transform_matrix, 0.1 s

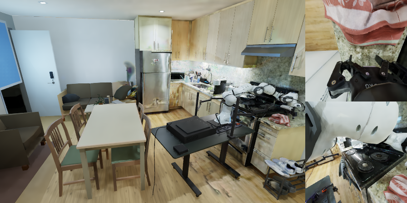R 681 -422 42, 6 -7 -100, 30 95 -5, 88. Camera -1745 -1291 899, 42 85 -32, 90 -44 0
matrix: -0.952 0.299 0.057 0.681 0.295 0.953 -0.072 -0.422 -0.076 -0.052 -0.996 0.042; gripper: 0.088

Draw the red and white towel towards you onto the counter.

matrix: -0.953 0.299 0.057 0.682 0.294 0.953 -0.074 -0.422 -0.077 -0.054 -0.996 0.037
